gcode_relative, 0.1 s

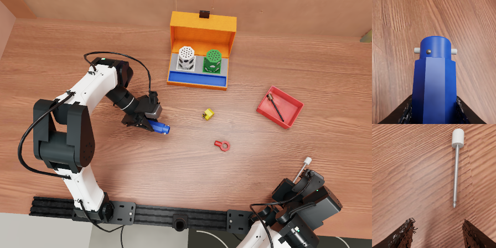R 120 -340 78, 51 -31 -80, -51 -86 1, 43. L 284 115 92, -36 -62 -69, -93 24 26, 32. Camera 56 -8 814, 32 2 -95, 7 -100 1

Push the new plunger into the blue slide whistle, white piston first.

T1 G91 G1 X1.6 Y-3.4 Z-7.6 A0.1 B-0.3 C-0.5 S43.7
T2 G91 G1 X0.0 Y0.0 Z0.0 A0.0 B0.0 C0.0 S0.0
